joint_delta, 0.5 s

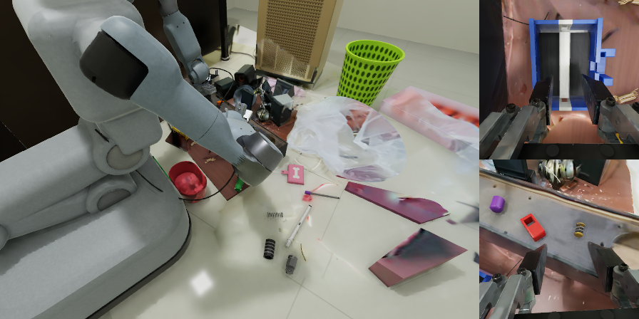R joints -26 60 -53 87 66 -15 33, 516 11 132, 64 34 -69, 47 -88 1, 46. L joints -31 -67 133 -86 -72 3 11, 403 184 98, 2 -22 -98, -100 -7 0, 29. Camera -97 -660 893, 43 53 -74, 77 -63 0

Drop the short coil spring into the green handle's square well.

R478538533489531508591499 L500500500500500500500501
